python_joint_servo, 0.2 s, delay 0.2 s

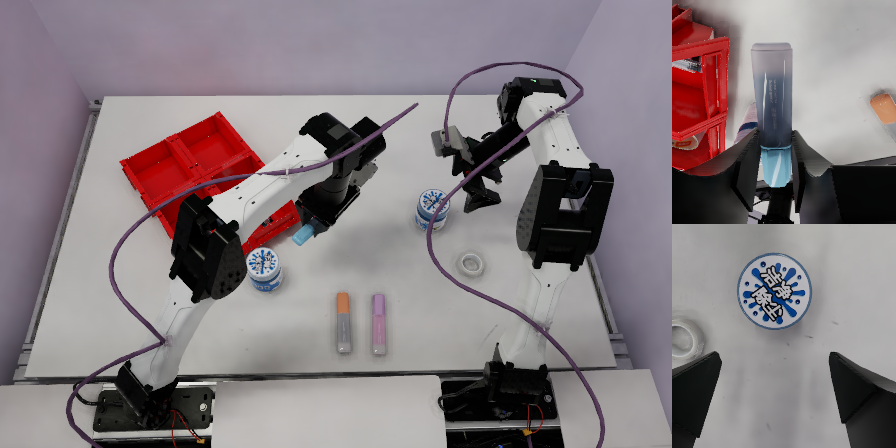R joints -6 122 109 -87 -35 -105, 391 -278 107, -7 59 -80, 99 11 -1, 86. L joints -46 134 132 -88 -9 -5, 312 19 113, 14 10 -99, -64 -75 -17, 25. Camera -180 -4 953, 50 -2 -86, -3 -100 1
right.servo_j([-0.097, 2.134, 1.902, -1.524, -0.616, -1.839])
right.gripper.move(0.086)
left.servo_j([-0.807, 2.331, 2.299, -1.533, -0.164, -0.093])
left.gripper.move(0.025)

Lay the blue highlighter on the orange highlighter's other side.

left.servo_j([-0.875, 2.279, 2.253, -1.616, -0.103, 0.240])
left.gripper.move(0.000)
